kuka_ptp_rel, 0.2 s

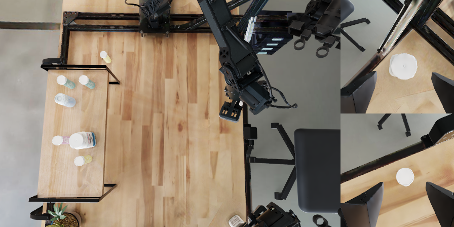R joints 36 116 88 -42 -12 -29, -305 -114 86, -37 15 -92, 38 92 -1, 54. L joints -49 102 76 -63 24 85, -302 315 111, -26 32 -91, 74 67 3, 70. Camera -65 21 730, 0 -13 -99, -100 -1 0

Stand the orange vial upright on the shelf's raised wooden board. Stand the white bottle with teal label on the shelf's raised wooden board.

R: PTP_REL {A1 0.66, A2 3.43, A3 -0.16, A4 3.78, A5 0.24, A6 0.70}
R: GRIP(54.4)
L: PTP_REL {A1 -1.25, A2 0.71, A3 -3.35, A4 4.65, A5 -0.01, A6 -1.38}
